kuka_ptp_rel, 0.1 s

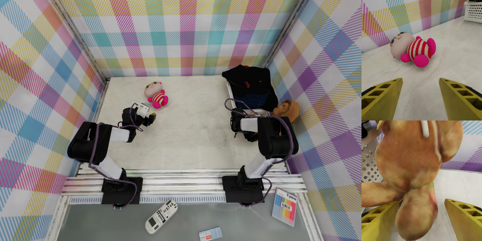R joints 2 99 39 -14 53 72, 290 -431 39, 18 -80 -57, -98 -21 -2, 81. L joints -9 96 29 43 13 15, 401 201 79, 83 -37 -43, -46 -88 -14, 66. Camera -108 0 849, 50 1 -87, -1 -100 -1

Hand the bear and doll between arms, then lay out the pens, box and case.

R: PTP_REL {A1 -0.05, A2 0.01, A3 -0.07, A4 0.15, A5 -0.08, A6 -0.07}
R: GRIP(81.4)
L: GRIP(66.2)
